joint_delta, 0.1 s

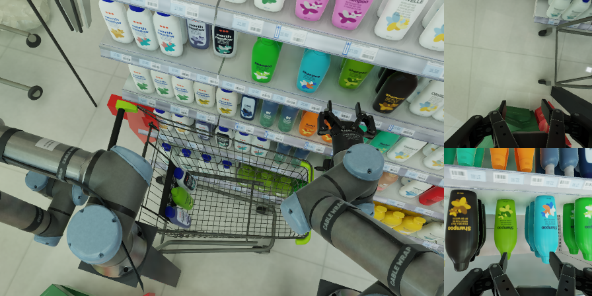R joints -40 -88 -138 -149 -53 9, 508 -162 149, 96 20 -21, -20 98 -1, 71. L joints 0 -177 -116 23 88 81, 140 684 -441, 3 1 -100, 16 -99 0, 62. Camera -52 2 1022, 37 11 -92, 29 -96 0

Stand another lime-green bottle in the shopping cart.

R469469609403584535499
